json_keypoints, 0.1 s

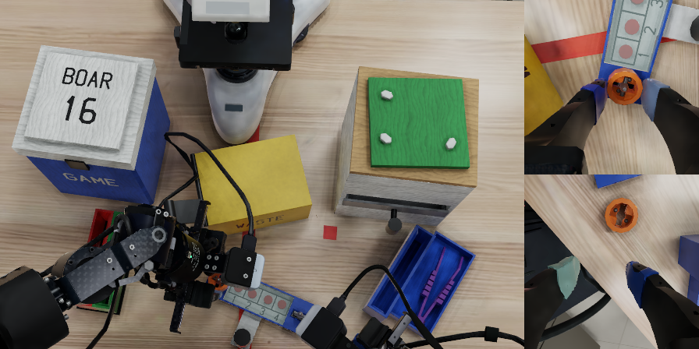R 108 -128 40, 16 22 -96, 81 -59 0, 40. L 210 40 30, -6 -35 -94, -99 16 0, 28. Camera 58 -25 903, 33 1 -94, 4 -100 0
{"right": {"points": [89.4, -154.1, 155.6, 83.7, -110.0, 40.2, 132.6, -145.5, 40.0]}, "left": {"points": [216.3, 81.6, 142.5, 185.8, 43.8, 30.1, 233.4, 35.9, 30.2]}}

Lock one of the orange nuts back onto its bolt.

{"right": {"points": [114.9, -139.2, 152.7, 109.0, -95.3, 37.2, 157.6, -130.7, 36.9]}, "left": {"points": [217.4, 81.9, 142.6, 179.5, 45.3, 30.3, 241.9, 35.0, 30.4]}}
